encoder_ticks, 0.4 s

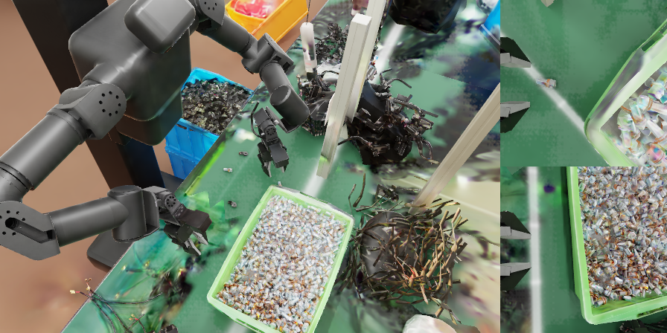R joints -30 -90 78 -145 -104 1 -55, 258 -269 133, 43 0 -90, -9 -99 -5, 29. L joints -35 35 -52 -107 100 85 63, 338 113 73, 22 -5 -97, -73 -68 -13, 41. Camera 592 -646 1133, -25 55 -79, 91 42 0
1709,1021,2930,396,870,2064,1417,29,1648,2447,1455,827,3186,3020,2770,41

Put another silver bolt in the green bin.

1709,1021,2930,396,870,2064,1417,29,1579,2438,1364,866,3170,2992,2733,40
